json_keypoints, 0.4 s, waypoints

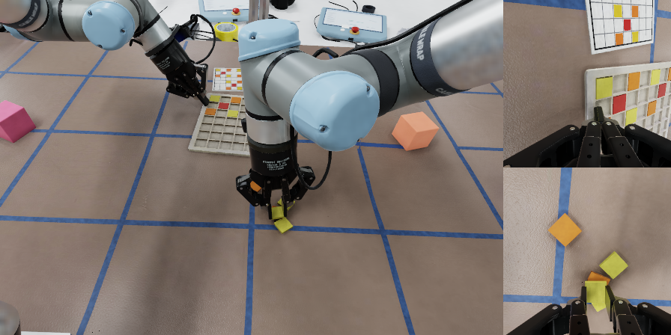R 335 -48 24, -15 -13 -98, 14 -98 11, 25. L 670 129 20, -4 -54 -84, -7 -83 55, 0. Camera 14 7 500, 67 -1 -75, 3 -100 3
{"right": {"points": [352.9, -32.5, 141.4, 332.2, -26.5, 21.3, 338.4, -70.4, 26.3]}, "left": {"points": [674.5, 194.5, 120.6, 669.2, 120.7, 25.6, 670.6, 137.4, 14.7]}}

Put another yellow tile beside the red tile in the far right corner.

{"right": {"points": [381.6, -32.6, 164.3, 363.0, -39.7, 45.6, 365.9, -59.4, 48.0]}, "left": {"points": [674.1, 194.8, 118.1, 668.1, 121.4, 22.8, 669.4, 138.2, 11.9]}}
